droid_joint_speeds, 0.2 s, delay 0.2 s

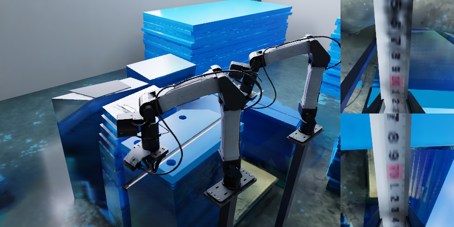R joints 41 92 72 -60 4 -59, 251 -75 752, 17 5 -98, 97 15 17, 18. L joints 57 95 76 -72 -1 -42, 157 518 758, -2 -1 -100, 99 16 -2, 19. Camera -460 954 1401, 67 -56 -49, -64 -77 0

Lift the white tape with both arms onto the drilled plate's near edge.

[0.04, -0.03, -0.28, 0.25, -0.01, 0.06, 0.87, 0.01, 0.03, -0.22, 0.24, 0.00, 0.02, 0.86]
